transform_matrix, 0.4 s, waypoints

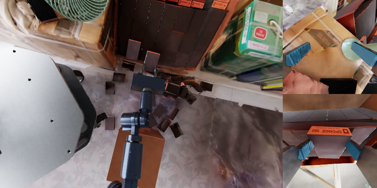R 599 -74 283, 56 70 -43, -75 65 8, 62. L 463 394 562, 58 -2 -81, 0 -100 2, 92. Camera 439 -212 866, 7 5 -100, 86 -51 4
right matrix: -0.339 -0.753 0.564 0.599 -0.283 0.653 0.702 -0.074 -0.897 0.078 -0.435 0.283; gripper: 0.062
left matrix: 0.812 0.001 0.584 0.463 0.015 -1.000 -0.019 0.394 0.584 0.024 -0.812 0.562; gripper: 0.092

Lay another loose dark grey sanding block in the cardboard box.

right matrix: -0.340 -0.753 0.563 0.624 -0.283 0.653 0.702 -0.052 -0.897 0.080 -0.436 0.305; gripper: 0.022
left matrix: 0.812 0.001 0.584 0.463 0.015 -1.000 -0.019 0.394 0.584 0.024 -0.811 0.562; gripper: 0.091
